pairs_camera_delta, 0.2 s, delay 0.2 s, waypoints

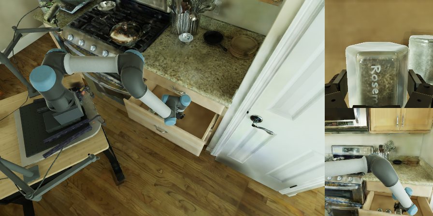R 97 59 1555, -22 40 89, -82 -57 6, 62. Camera 1017, -1 -53 -84

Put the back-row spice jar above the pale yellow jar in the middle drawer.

position x=+0 y=+31 z=+53 rotation rx=+0.0 ry=+0.1 rz=-0.1 grip=-40
